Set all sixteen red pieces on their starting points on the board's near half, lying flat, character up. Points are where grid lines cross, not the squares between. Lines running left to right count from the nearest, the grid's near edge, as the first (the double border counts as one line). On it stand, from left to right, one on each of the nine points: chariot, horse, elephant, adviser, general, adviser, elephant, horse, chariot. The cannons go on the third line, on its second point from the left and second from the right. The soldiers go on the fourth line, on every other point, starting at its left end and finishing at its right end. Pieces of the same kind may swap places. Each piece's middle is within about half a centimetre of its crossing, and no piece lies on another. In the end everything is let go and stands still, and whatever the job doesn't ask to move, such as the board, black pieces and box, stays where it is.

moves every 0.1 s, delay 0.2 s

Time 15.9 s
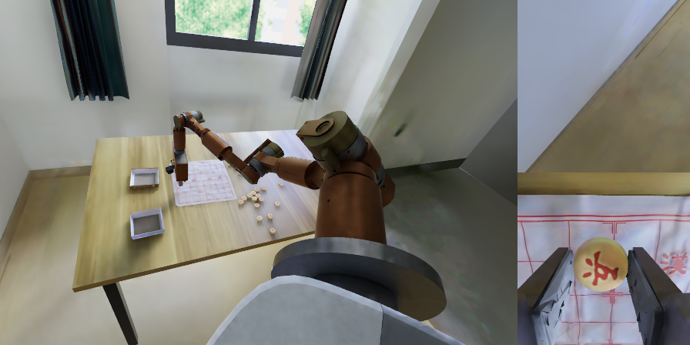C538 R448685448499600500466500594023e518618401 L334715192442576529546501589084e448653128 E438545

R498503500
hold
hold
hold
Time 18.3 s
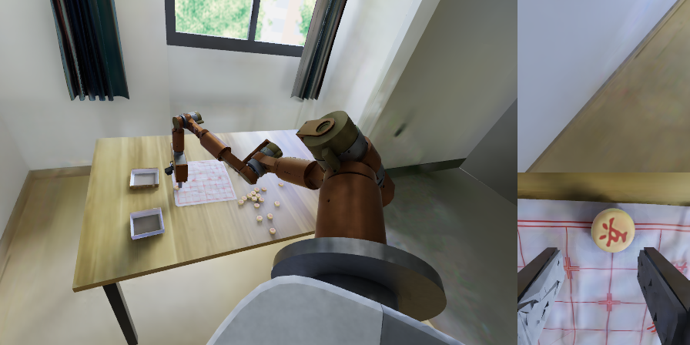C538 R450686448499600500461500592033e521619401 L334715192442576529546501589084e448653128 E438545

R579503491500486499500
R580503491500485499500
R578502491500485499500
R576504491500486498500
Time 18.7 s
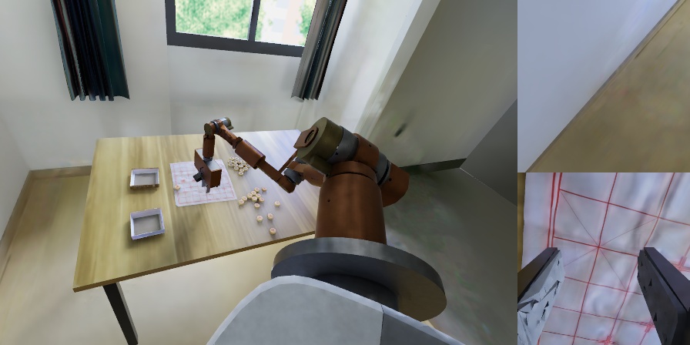C538 R480686444499600500442500581033e553622402 L334715192442576529546501589084e448653128 E438545

R571503491500486499500
R552506493500491499500
R533509496500496499500
R515509496
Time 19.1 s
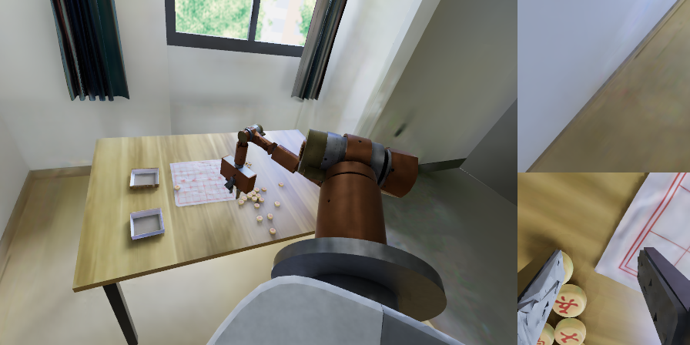C538 R510686441500600500426500567033e582617399 L333715192442576529546501589084e448653128 E438545

R507511494
R502506496
hold
hold
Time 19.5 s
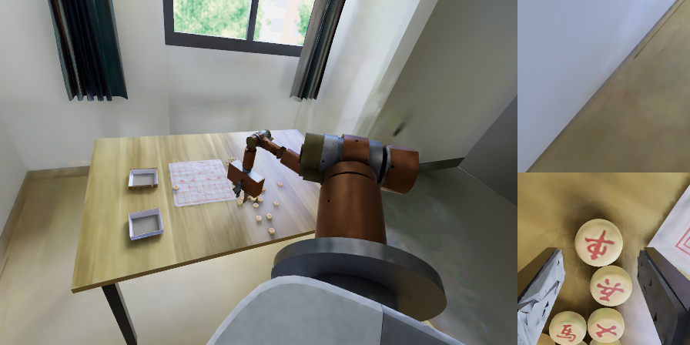C538 R515690439499600500424500565033e588615397 L334715192442576529546501589084e448653128 E438545

hold
R496502501
R492503501
R496504499
R502506498
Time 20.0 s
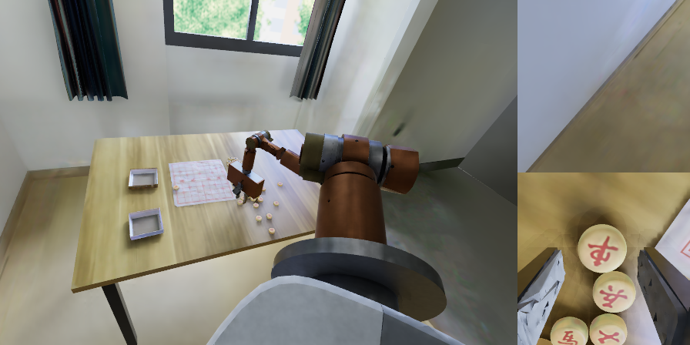C538 R514690439499600500424499565033e588616397 L334715192442576529546501589084e448653128 E438545

R502507499
R502509499
R501506500500500500480
R500503499500500500480
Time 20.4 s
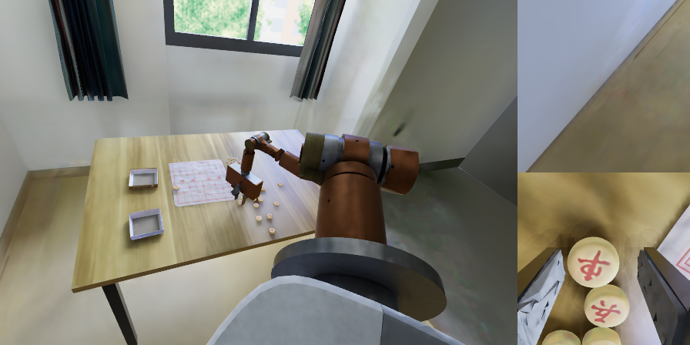C538 R514692439499600500424499565033e587617396 L334715192442576529546501589084e448653128 E438545

R499501499500499500490
R500500500500499499490
R500500500500500500490
hold
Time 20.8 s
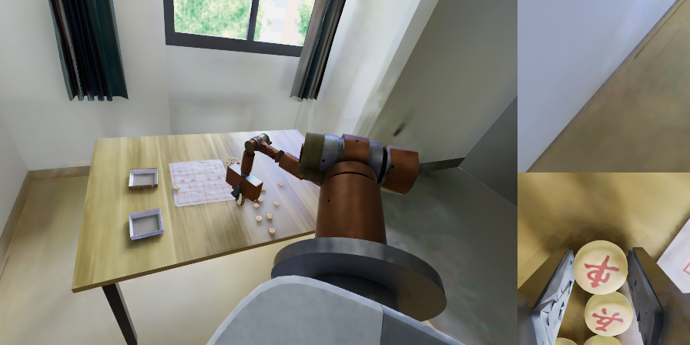C538 R514693439499600500423499564023e587617396 L334715192442576529546501589084e448653128 E438545

hold
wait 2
R500490500
R500481500
R492484499500502499490
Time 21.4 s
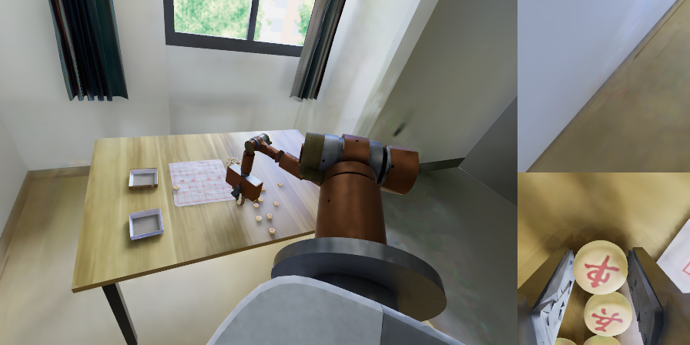C538 R514693438499600500424499565023e587617396 L334715192442576529546501589084e448653128 E438545

R483488498500504500490
R464492494500508500490
R447495490500513500490
R437496489500514501490
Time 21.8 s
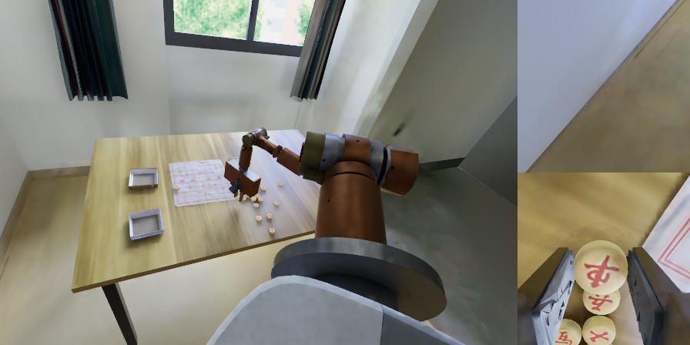C538 R510688438501600500428500569023e583617398 L334715192442576529546501589084e448653128 E438545

R435497488500514501490
R435498488500515501490
R434498488500515501490
R435498488500514500490
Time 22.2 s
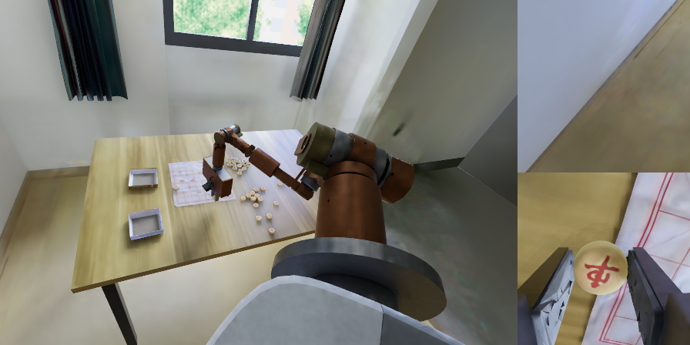C538 R484686433500600500444500583023e560625398 L334715192442576529546501589084e448653128 E438545

R438499487500513500490
R457501491500509501490
R474504495500505501490
R487507498
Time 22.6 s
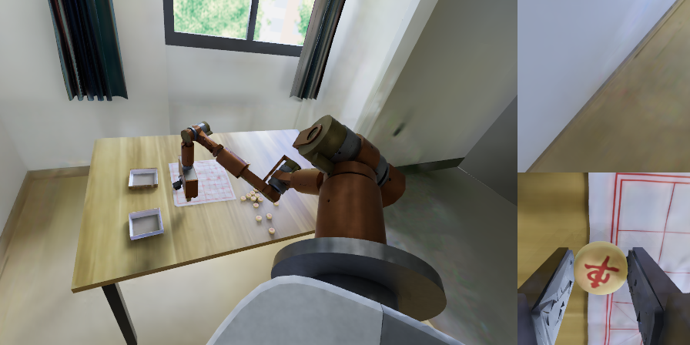C538 R458686427499600500462500593023e536629395 L334715191442576529546501589084e449653128 E438545

R492507499
R496506500
R498503500
hold
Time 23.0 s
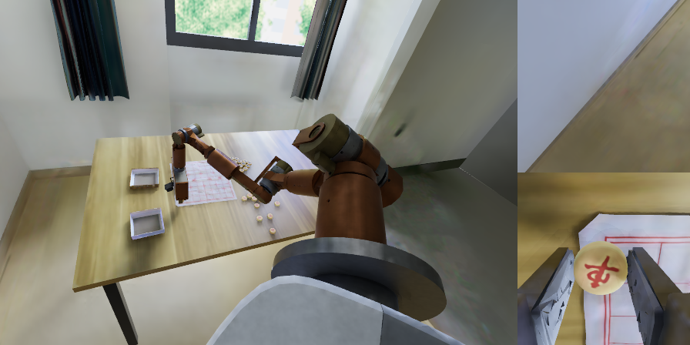C538 R453689427500600500466500594023e530630393 L334715192442576529546501589084e448653128 E438545

hold
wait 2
R498503501
R497507502
R497509501
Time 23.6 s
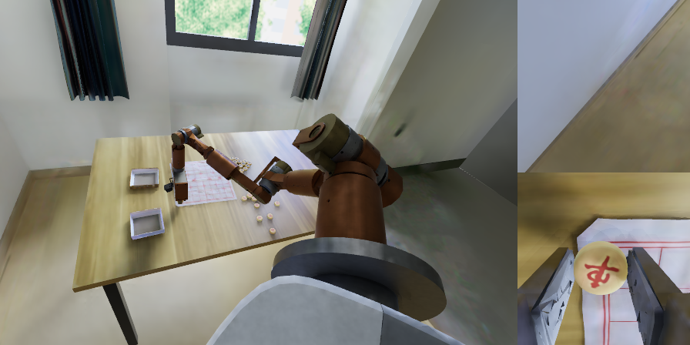C538 R453689427500600500466500594023e529630393 L334715192442576529546501589084e448653128 E438545

R498508501
R499505501500500500514
R500503500500500500510
R500501500
